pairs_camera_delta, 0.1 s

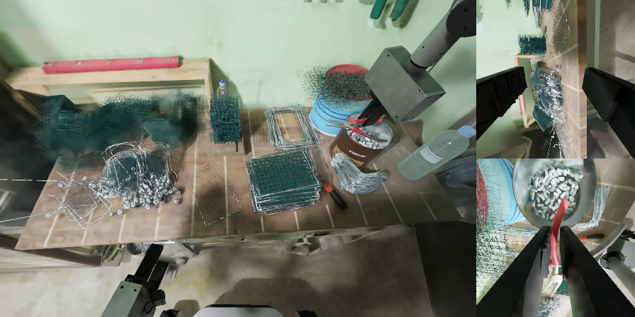R 351 -108 560, -1 45 89, 24 87 -44, 11. L -194 244 500, 17 -61 78, -6 78 62, 72. Base. Head 0 58. Camera 631, 0 -53 -85

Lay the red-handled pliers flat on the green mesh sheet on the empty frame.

R: position x=-52 y=+13 z=-9 rotation rx=+0.2 ry=+2.1 rz=+4.0 grip=-11 | L: grip=+1 | base forward=+0 left=+0 turn_left=+0.0 | head pan=+0.1 tilt=-0.1
